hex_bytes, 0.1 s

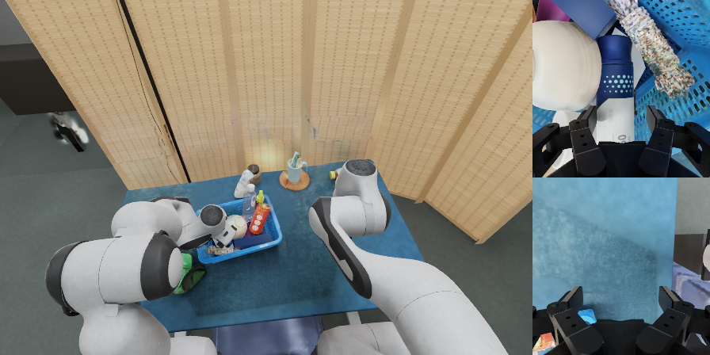R 212 780 430, 1 100 3, 7 3 -100, 85. L -250 989 553, -18 92 34, -59 17 -79, 57. Camera 1096, -2 76 66, 100 3 0

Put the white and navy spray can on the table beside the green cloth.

8008008008008008000037FD7FE81D800800800550
